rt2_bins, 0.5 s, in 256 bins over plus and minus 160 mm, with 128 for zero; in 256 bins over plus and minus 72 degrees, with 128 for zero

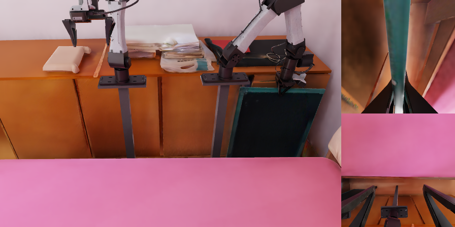R 274 -273 504, 46 1 -89, -1 -100 -1, 98. L -58 535 80, 2 -6 -100, 100 -2 2, 13. Camera 1131 -75 855, -80 4 -59, 5 100 0

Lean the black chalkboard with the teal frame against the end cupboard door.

0 128 128 128 128 128 128 0 128 128 127 128 129 128 255
